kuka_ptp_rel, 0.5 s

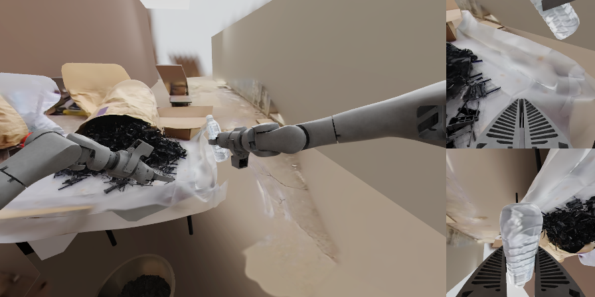R joints 55 -36 -121 -104 -68 -8 33, 738 56 167, 82 43 -37, -45 89 5, 60. L joints 21 64 19 -103 -45 55 -37, 632 248 43, 54 -50 -68, -67 -74 1, 4. Base. Camera 32 21 490, 89 1 -46, 1 -100 -1

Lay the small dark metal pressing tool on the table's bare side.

R: GRIP(48.5)
L: PTP_REL {A1 7.09, A2 4.73, A3 -14.31, A4 2.46, A5 -9.11, A6 8.10, A7 7.34}
L: GRIP(1.3)
